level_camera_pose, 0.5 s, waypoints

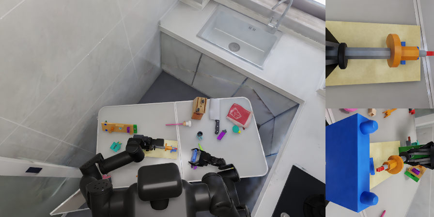R 190 1325 149, -83 49 26, 30 0 96, 76. L -83 1302 212, 24 97 -3, -9 0 -100, 18. Camera 1373, 0 93 35, 100 0 0
R548831287417549526530500596076 L479826303524597497491500400018

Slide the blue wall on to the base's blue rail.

R529834297413548512513499599064 L479826303523597497491499400003
